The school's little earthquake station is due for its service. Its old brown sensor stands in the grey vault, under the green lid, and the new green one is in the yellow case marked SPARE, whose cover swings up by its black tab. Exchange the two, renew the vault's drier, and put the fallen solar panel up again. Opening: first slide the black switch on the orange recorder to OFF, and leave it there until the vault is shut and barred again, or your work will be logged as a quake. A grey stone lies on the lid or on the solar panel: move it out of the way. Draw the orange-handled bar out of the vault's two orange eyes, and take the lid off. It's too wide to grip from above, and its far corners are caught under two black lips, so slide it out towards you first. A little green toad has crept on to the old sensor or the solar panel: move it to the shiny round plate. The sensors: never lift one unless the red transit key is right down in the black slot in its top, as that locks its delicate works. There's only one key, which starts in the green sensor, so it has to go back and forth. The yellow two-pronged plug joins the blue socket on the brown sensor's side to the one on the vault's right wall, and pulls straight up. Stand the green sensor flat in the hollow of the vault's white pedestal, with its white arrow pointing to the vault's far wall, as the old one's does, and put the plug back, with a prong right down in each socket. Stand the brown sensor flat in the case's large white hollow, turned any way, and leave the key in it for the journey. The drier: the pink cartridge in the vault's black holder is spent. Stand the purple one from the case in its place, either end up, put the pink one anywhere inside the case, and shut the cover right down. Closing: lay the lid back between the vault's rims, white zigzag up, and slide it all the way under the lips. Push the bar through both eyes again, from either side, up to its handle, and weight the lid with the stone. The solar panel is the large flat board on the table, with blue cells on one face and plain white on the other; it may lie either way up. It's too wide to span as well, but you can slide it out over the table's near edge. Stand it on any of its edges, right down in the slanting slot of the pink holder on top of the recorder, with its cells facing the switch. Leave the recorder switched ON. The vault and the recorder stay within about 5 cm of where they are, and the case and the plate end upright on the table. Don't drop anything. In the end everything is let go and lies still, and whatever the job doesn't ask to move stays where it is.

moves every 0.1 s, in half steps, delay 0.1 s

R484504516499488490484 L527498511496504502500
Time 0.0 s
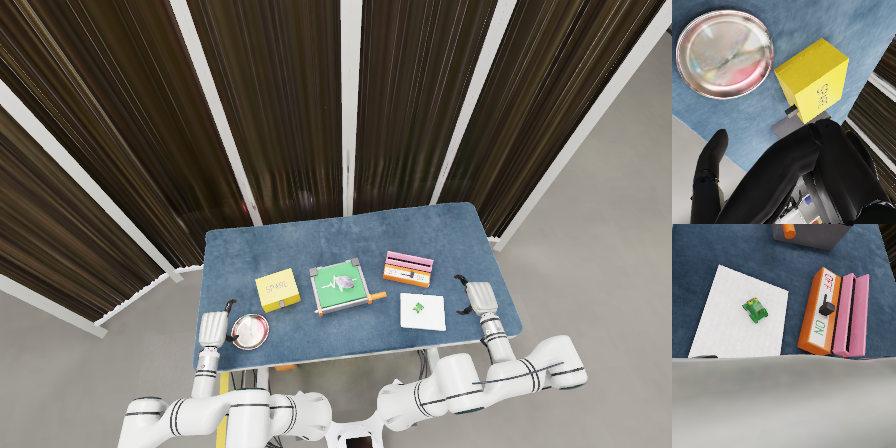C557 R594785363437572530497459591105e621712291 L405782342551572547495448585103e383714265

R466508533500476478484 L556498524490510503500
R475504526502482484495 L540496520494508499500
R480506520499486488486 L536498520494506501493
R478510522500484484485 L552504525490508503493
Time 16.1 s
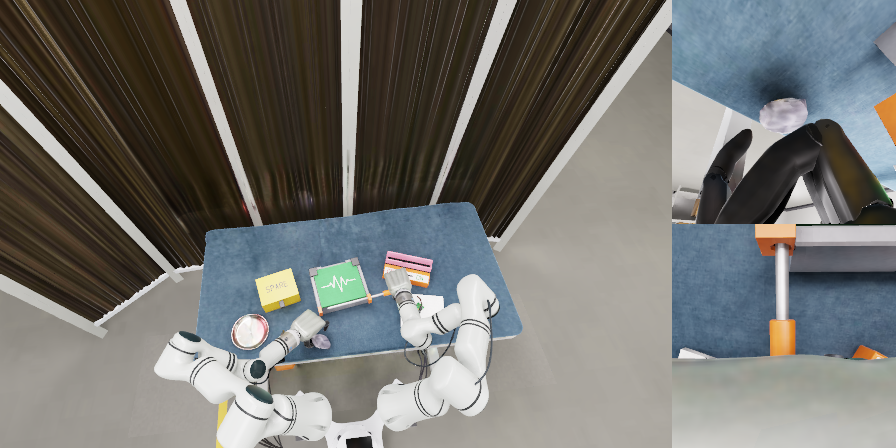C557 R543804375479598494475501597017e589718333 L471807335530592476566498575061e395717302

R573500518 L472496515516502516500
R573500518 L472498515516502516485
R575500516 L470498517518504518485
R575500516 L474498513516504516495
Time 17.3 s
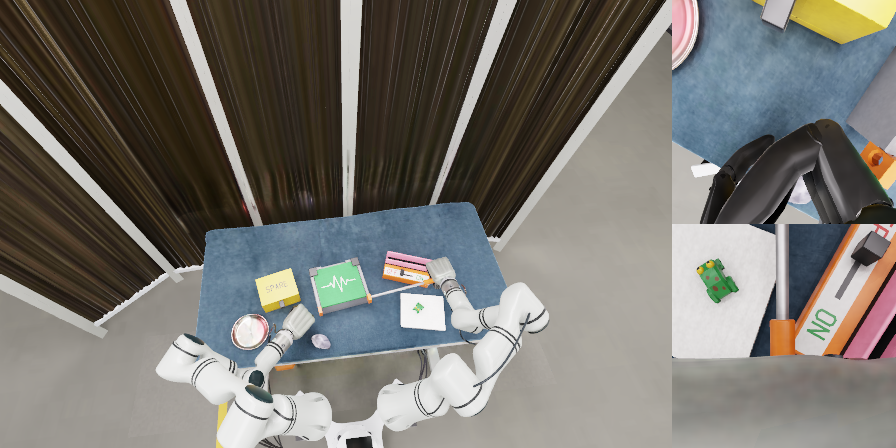C557 R583804385479598495476500597017e608705319 L455806346492598516576496565001e396721301

R559514496498510498490 L475506511516504516500
R551524489498516496490 L479506512517504514500
R550534485500524498490 L472506517520506518500
R542534482498522498490 L477508512517504514500
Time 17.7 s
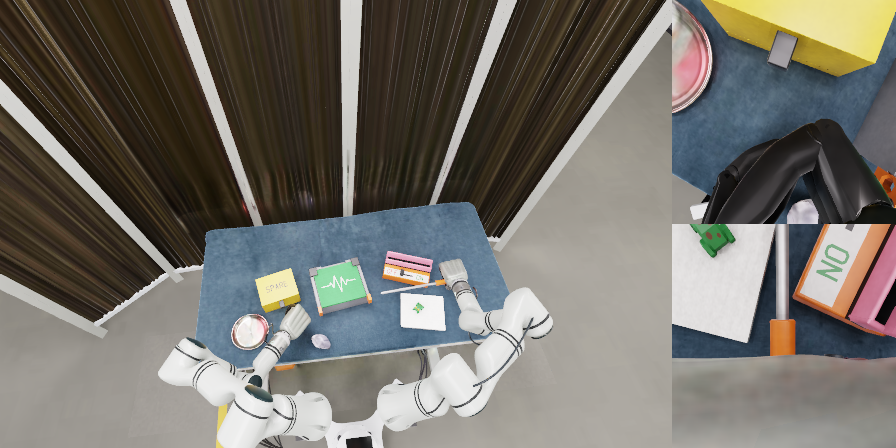C557 R595809384480598498489500599017e609709317 L449807350479593531579497562000e397725299

R526534487498518498490 L478508514516504516500
R519532492500518500490 L476510516518504518500
R515532491500516500490 L476510514517504514500
R508518497500508498490 L490506503507502507500
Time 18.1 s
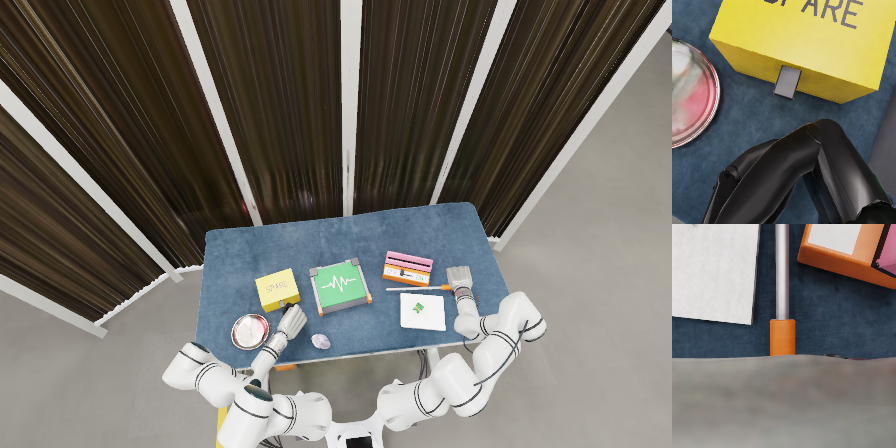C557 R600815382481598500502501600017e608714317 L445808354470585543581498559000e398729298

R500510498 L492508503507502507500
R500508500 L489510507509502509500
R500508500 L489512507509502509500
R500508498 L493510505509502507500
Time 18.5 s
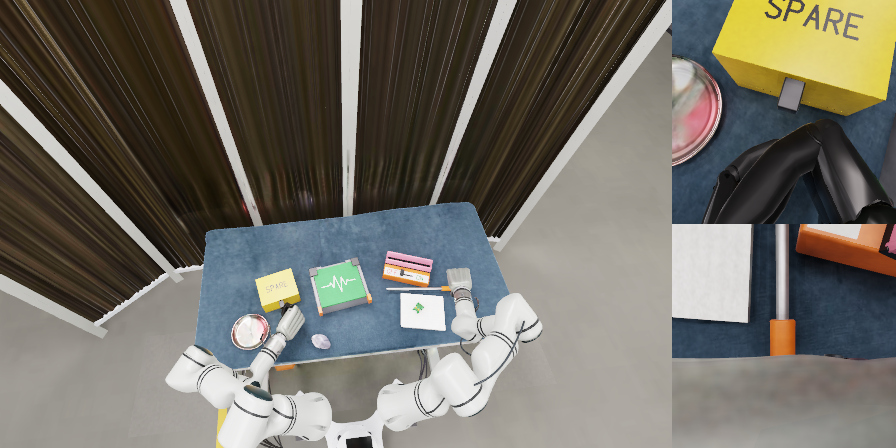C557 R600817382482598500503501600017e608717318 L443810356466581549582499558000e399732297

R500508498 L492510503509502507500
R502508498 L494508503507502507500
R502510498 L496506500
R500512496 L498504496
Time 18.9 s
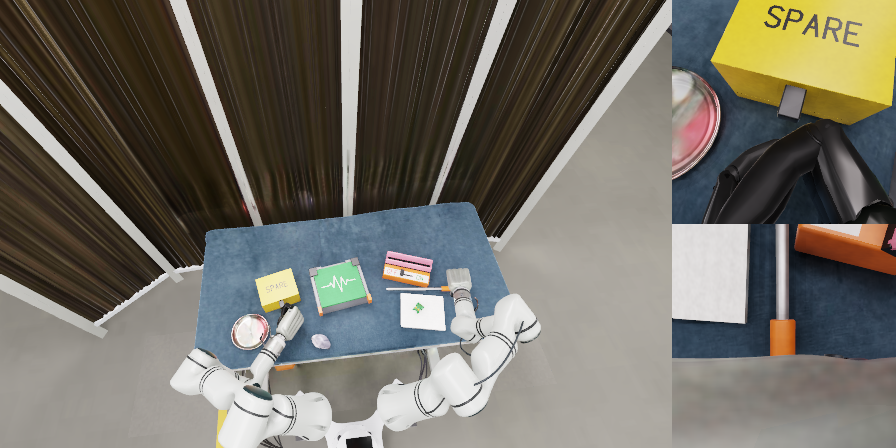C557 R600818382482598500503500600017e607718318 L441811357463576553582500557000e400735296

R500508496500500500523 L498502496
R500504496500500500523
R502502496500500500513
R502502496498500500505
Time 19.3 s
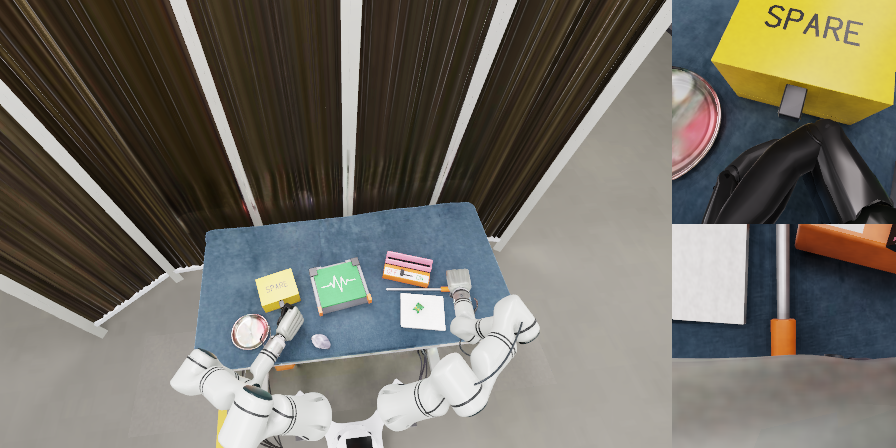C557 R600818382481598501503500600029e607719318 L441811357463576553582500557000e400735296

R502502496
hold
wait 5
R500480500 L494502519
R498458500 L488502539
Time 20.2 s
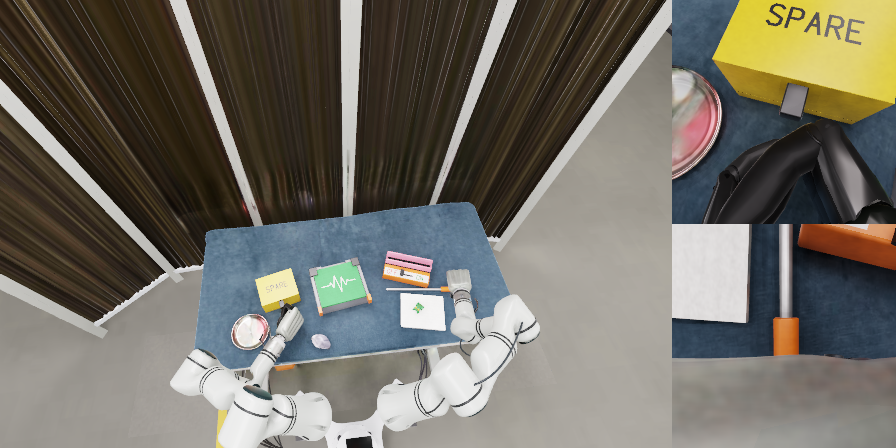C557 R600818381482598499503502600029e607717318 L441812357464577553582500557000e400735296

R473454509 L486496541
R446460515 L487492531
R436468513 L490492523
R436472512 L492486519
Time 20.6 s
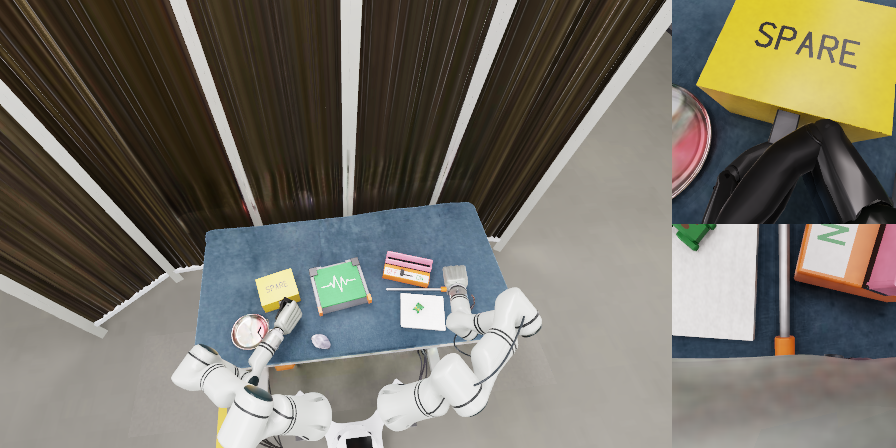C557 R592810382482598499503502600029e605712321 L440811363464577553583500556000e401733298

R432474513 L490480515
R422476514 L490474515
R445484508 L491480511
R447486509502500502506 L490474515
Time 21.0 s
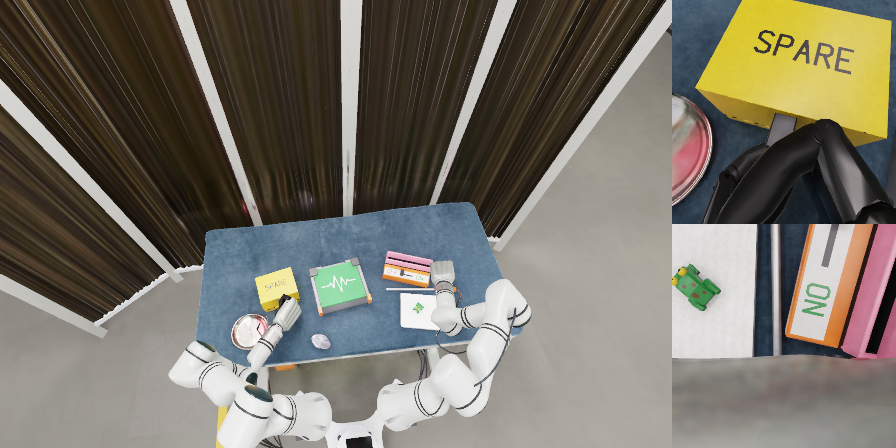C557 R580805385482598500502501600029e600711327 L439808364464577553583500556000e400729300

R439484510500500502506 L490466519
R418480514502498504505 L490460523
R447486509 L492472517
R445488506498496502506 L489468525
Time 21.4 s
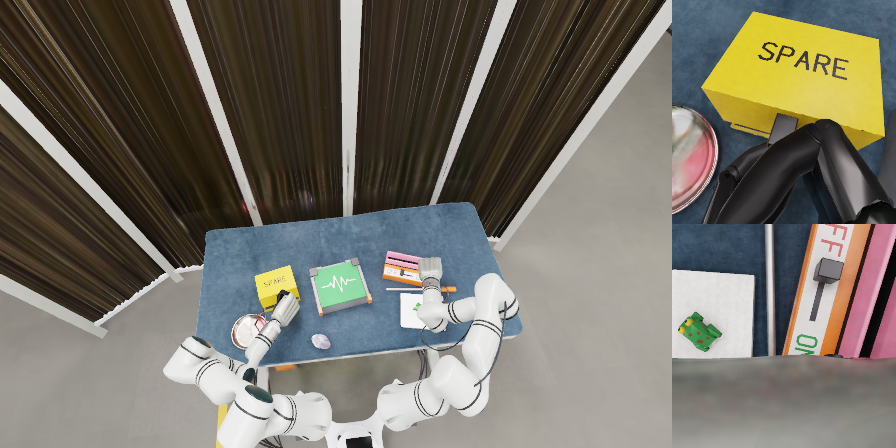C557 R569802387481598500503500600032e593711331 L438803367464577553582500557000e398724302

R439486508494494501506 L487458533
R420480514496490504505 L484448539
R445488508498494502500 L489466527
R445490508498494502506 L489470531
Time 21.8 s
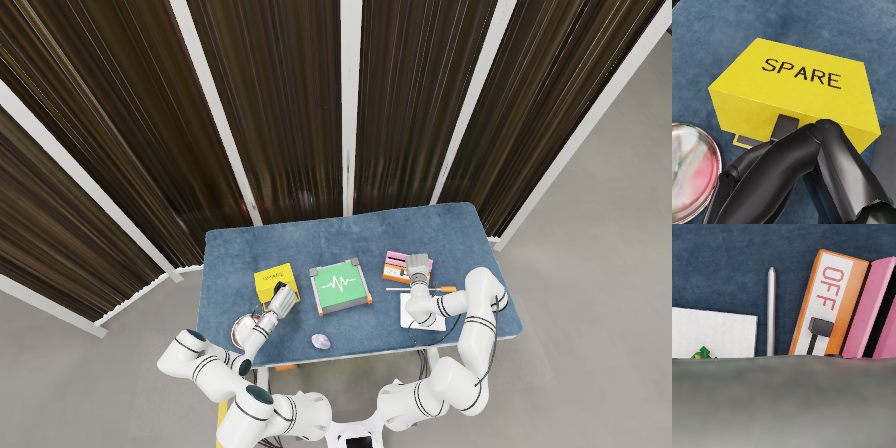C557 R557799388481598496498504600035e587709335 L436796372464577553582500557000e397717304

R439488510496494502506 L488468539
R422482514496492504505 L483458548
R447488509496494504500 L488470535
R445488508496494504506 L486476539
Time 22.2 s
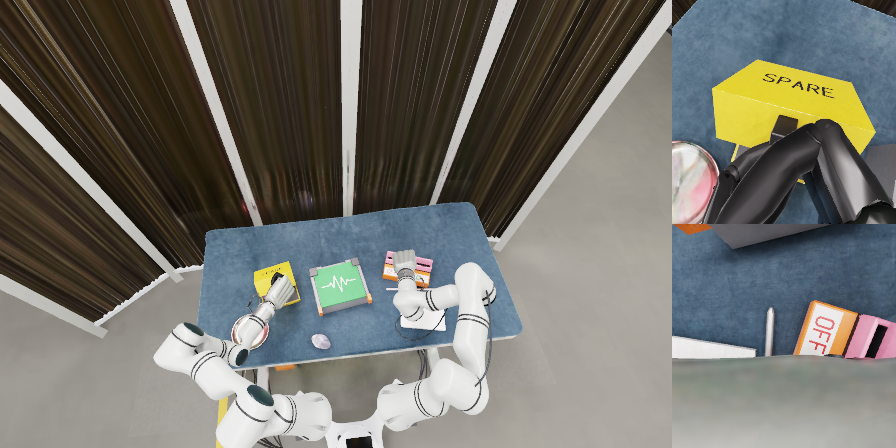C557 R546797390481598491494507600038e580707338 L434790379464577553582500557000e397712306

R439488510496494502506 L483478547
R420482514496490504500 L480470554
R447490507496494504500 L486478537
R447490511498494504505 L486484539
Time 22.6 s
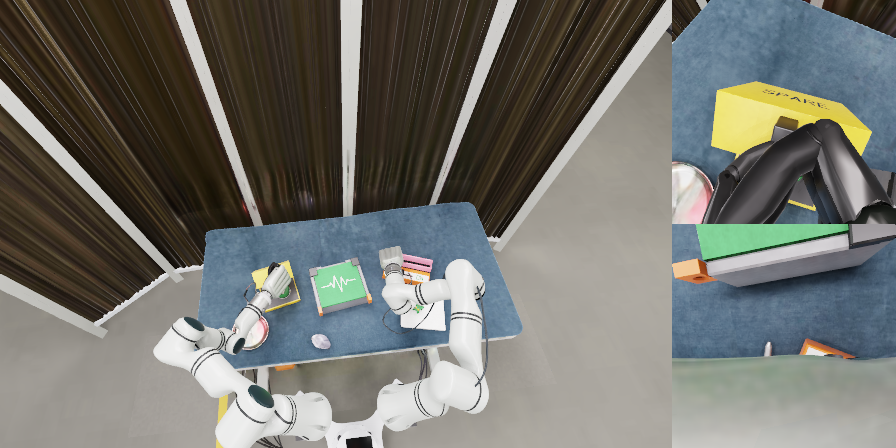C557 R534794392480597487489511599041e574705340 L431787387464577552582500557000e399708308

R437492510494494501505 L485488549
R418486512494490503500 L482486556
R445490508498494504500 L492490537
R447492507498496504500 L492496535
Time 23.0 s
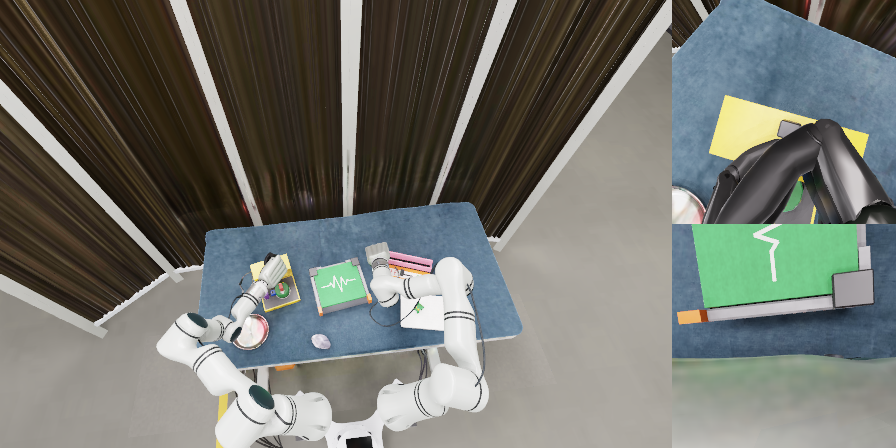C557 R523792394480597483484514598042e566704341 L427786395463577553582500557000e401708311

R437494508494494501500 L489504543
R420490512494490503500 L487504551
R447492509496494504500 L495502532
R447494507498496502500 L498502522
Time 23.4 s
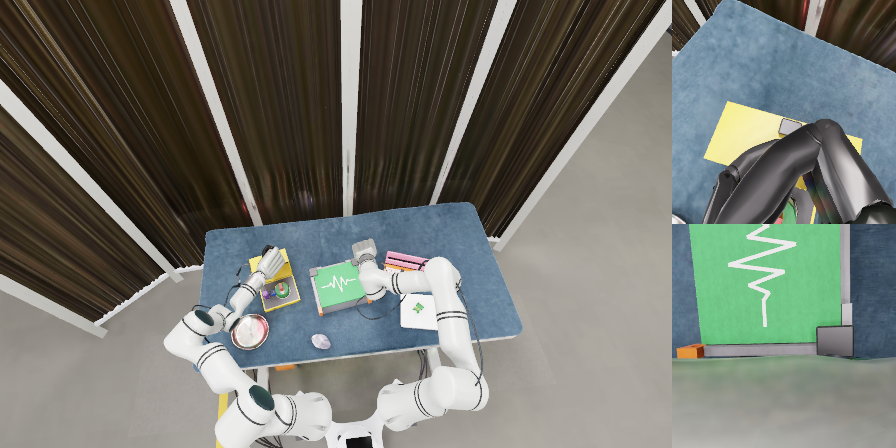C557 R511790396481596478479518596043e559703342 L425786403463577553582500557000e403710313

R435498507496494502500 L496508522
R423496506494492503500 L494506523
R447498507496494504500 L498504516
R457504506498496504500 L501500508
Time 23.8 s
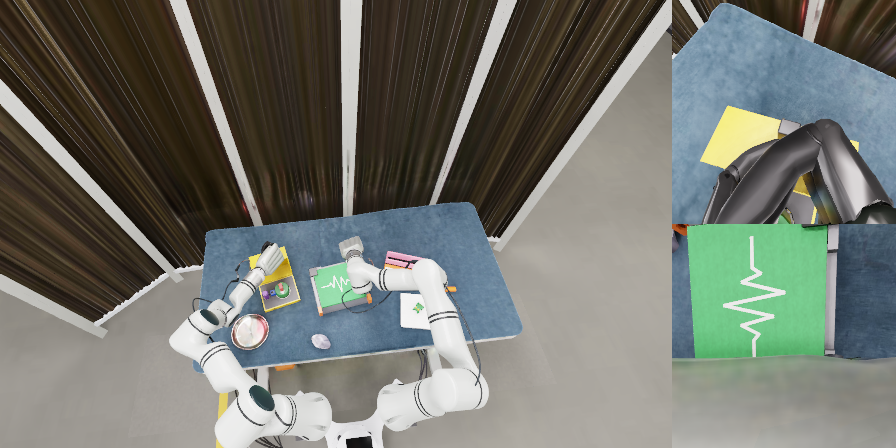C557 R500790397482595475474520595043e551704341 L423788407463577553582500557000e405712314

R463512504496496502500
R464512502
R470510501498498502500
R476508500
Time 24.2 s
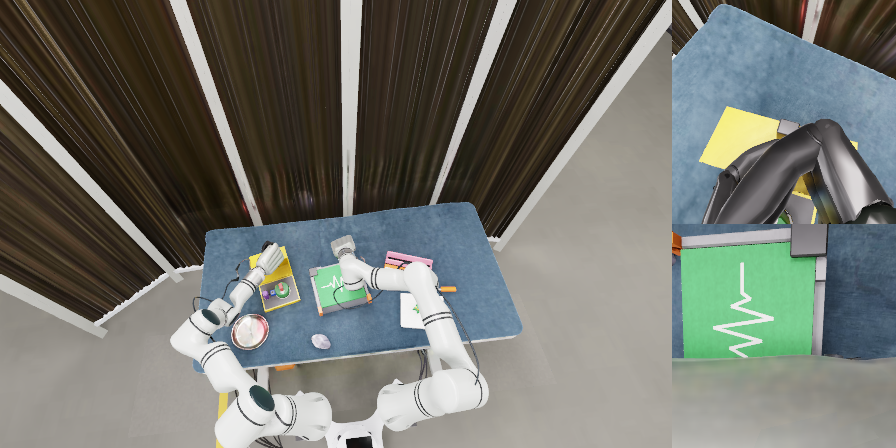C557 R494791399482594472472522594043e546706340 L424788407463577553582500557000e405713314

R480506500498498502500
R482506500
R484506500498498502500
R484508498
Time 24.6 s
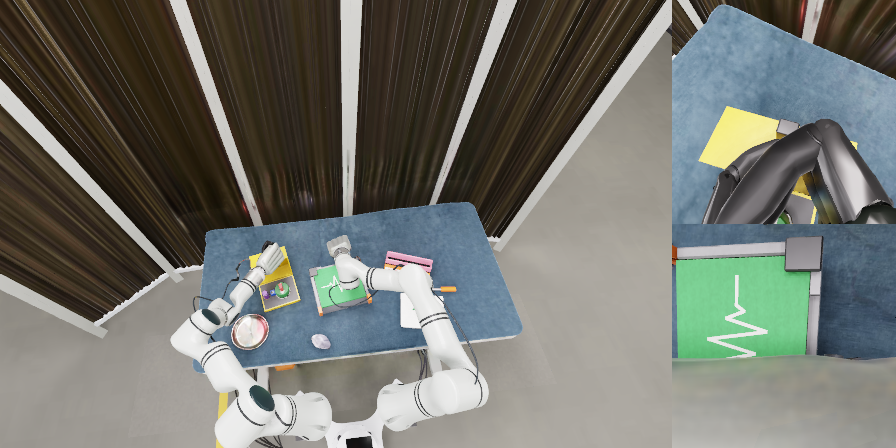C557 R491792399482594471471523593043e544708340 L424788407463577553582500557000e406712314

R484506500498500502500
R488506497
R494502497
R498502498
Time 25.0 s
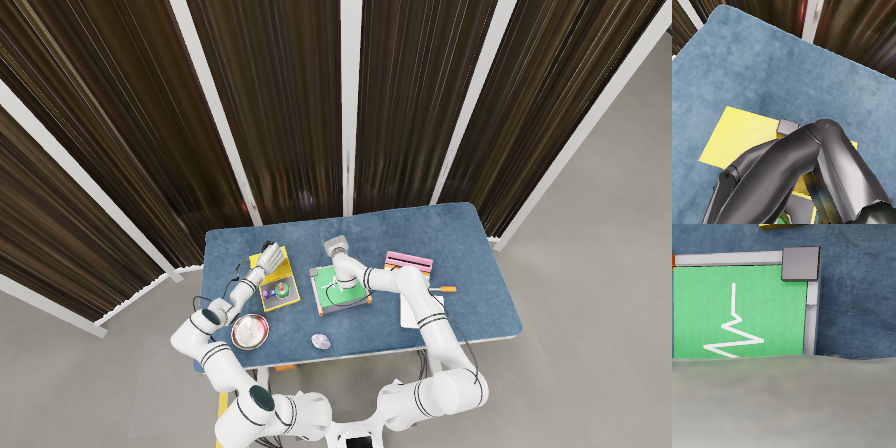C557 R489793399482594470470523593043e542709339 L424788407463577553582500557000e406712314

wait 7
R500516500
R500532500500498500500
R501536490
R503530486
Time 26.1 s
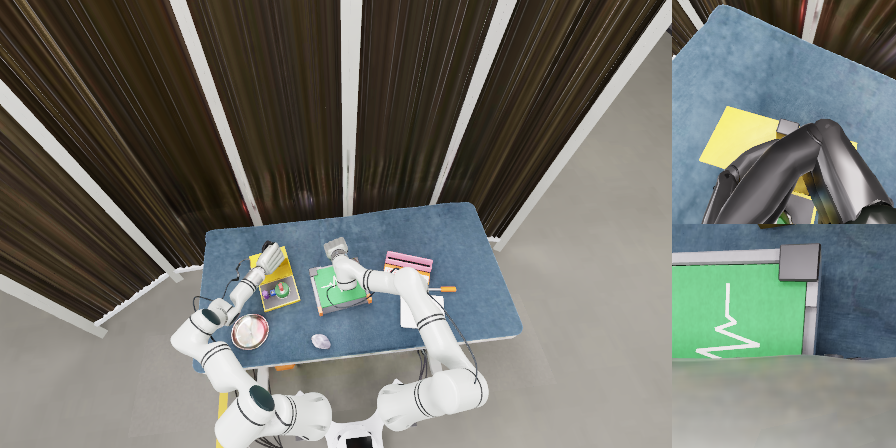C557 R488798398481594470470523592043e542711339 L424788407463577553582500557000e406712314

R506516477
R509506471
R511498469
R513498473
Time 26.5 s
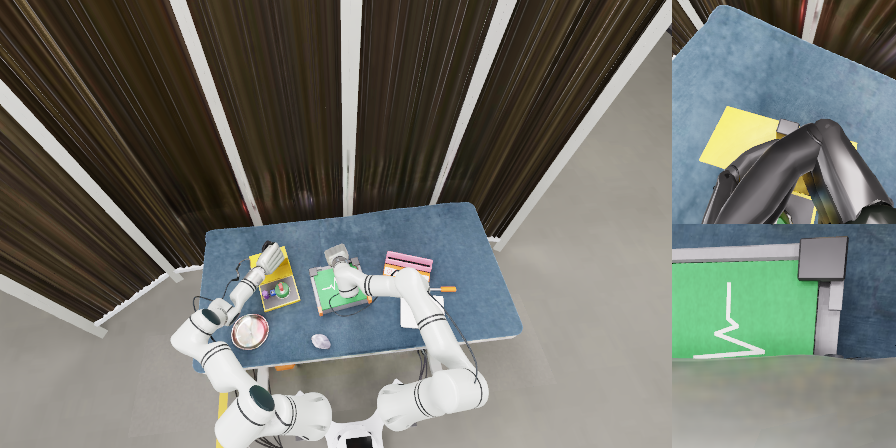C557 R489800393481593470470524592043e543712339 L424788407463577553582500557000e406712314

R513498475
R510498481
R507498489
R507498491
